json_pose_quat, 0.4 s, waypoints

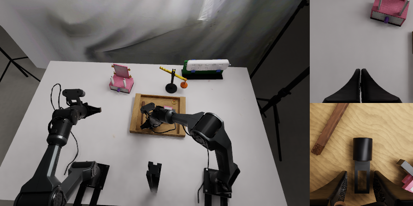R 281 23 23, 22 14 -96, 52 -86 -1, 33. L 255 324 227, 62 6 -78, 10 -100 -1, 0. Camera -119 -6 930, 51 2 -86, 5 -100 0
{"right": {"position": [0.281, 0.023, 0.023], "rotation": [0.040, -0.955, -0.264, -0.127], "gripper": 0.033}, "left": {"position": [0.255, 0.324, 0.227], "rotation": [0.019, -0.942, -0.044, -0.332], "gripper": 0.000}}

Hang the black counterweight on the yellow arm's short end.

{"right": {"position": [0.281, 0.021, 0.022], "rotation": [0.039, -0.957, -0.259, -0.122], "gripper": 0.028}, "left": {"position": [0.255, 0.325, 0.227], "rotation": [0.016, -0.943, -0.045, -0.329]}}
